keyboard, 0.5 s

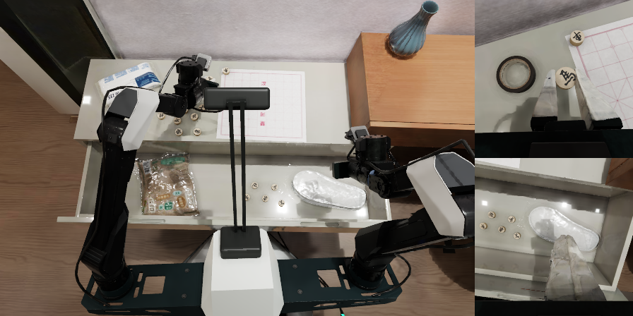R 307 859 273, -6 88 47, 99 0 12, 0. L -105 883 577, 24 63 74, 95 1 -32, 24. Camera 1230, -1 95 32, 100 1 0

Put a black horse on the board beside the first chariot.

L> d32 f11 w26 x8
